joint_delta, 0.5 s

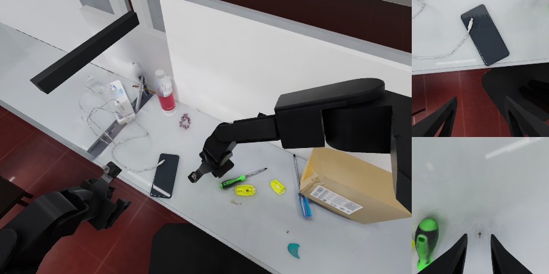R joints -56 9 111 -69 -26 43 42, 441 -13 25, -1 0 -100, 77 63 0, 29. L joints -29 -31 3 120 27 -22 -63, 321 255 145, 35 -24 -90, -57 -82 -1, 61. Torso joints 30. Base. Camera 217 26 655, 49 -1 -87, -1 -100 1

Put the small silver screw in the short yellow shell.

R507495504518512497486501 L500500500500500500500499 B500500500
